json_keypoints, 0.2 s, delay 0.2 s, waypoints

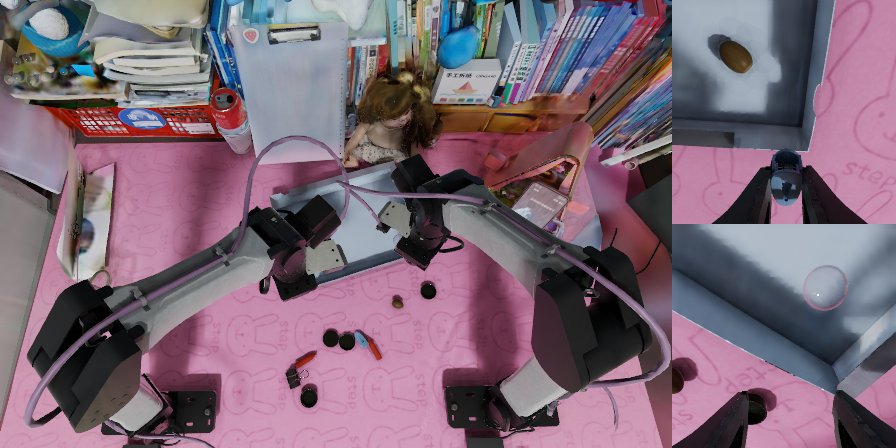R 286 -176 66, -3 -2 -100, 79 -61 -2, 44. L 233 65 81, 3 -3 -100, -93 -36 -1, 15. Camera 48 -6 822, 37 -1 -93, -2 -100 0
{"right": {"points": [290.6, -174.4, 185.6, 261.2, -156.9, 66.2, 311.7, -196.1, 65.2]}, "left": {"points": [230.1, 68.7, 200.7, 217.1, 59.1, 80.5, 249.4, 71.7, 81.0]}}

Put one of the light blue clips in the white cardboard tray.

{"right": {"points": [253.3, -189.8, 185.8, 234.9, -163.3, 65.8, 270.3, -217.2, 65.8]}, "left": {"points": [294.0, 38.4, 193.1, 283.9, 36.0, 73.2, 302.6, 43.1, 73.1]}}
